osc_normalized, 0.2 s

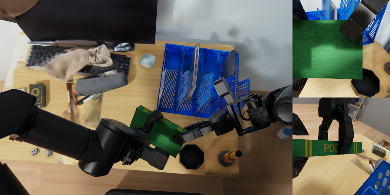R 322 -39 226, -25 80 -55, 54 -35 -77, 45. L 363 41 178, 55 -37 -75, -70 29 -65, 96. Camera 148 61 1071, 34 2 -94, 6 -100 0

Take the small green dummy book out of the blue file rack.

[0.007, -0.008, 0.006, -0.001, -0.006, -0.003, 0.14, 0.000, 0.003, -0.002, 0.000, 0.000, 0.000, -0.01]
